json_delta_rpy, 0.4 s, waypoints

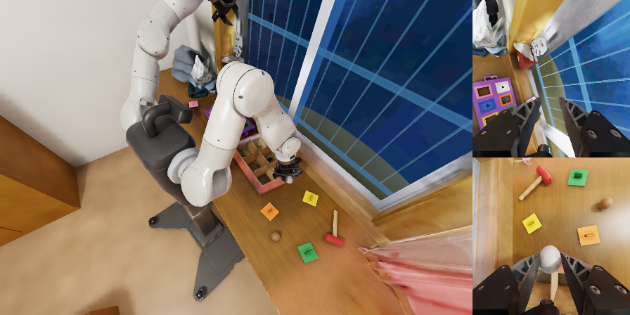R 350 -331 174, 12 -29 -95, -95 25 -19, 35. L 628 303 601, 69 0 -72, 66 -42 63, 32. Camera -110 -435 913, 41 40 -82, 70 -71 0

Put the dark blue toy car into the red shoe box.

{"right": {"position": {"x": -28.9, "y": 107.9, "z": -20.3}, "rotation": {"roll": 17.7, "pitch": 6.6, "yaw": 1.1}, "grip": 0.00}, "left": {"position": {"x": 0.0, "y": -0.1, "z": 0.1}, "grip": 0.38}}
